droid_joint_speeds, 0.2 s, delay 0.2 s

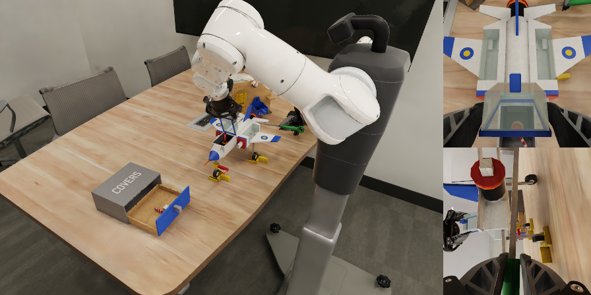R joints -68 -13 4 -72 119 29 77, 274 -300 87, 48 88 -6, -12 0 -99, 14. L joints -38 -66 51 -101 -89 16 -32, 405 -16 224, 1 -51 -86, -100 -1 0, 56. Camera -65 823 744, 42 -71 -56, -86 -51 0

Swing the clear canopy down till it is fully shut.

[0.00, 0.00, 0.00, 0.00, 0.00, 0.00, 0.00, 1.00, 0.36, 0.53, 0.10, 0.02, 0.30, -0.72, -0.03, 0.39]
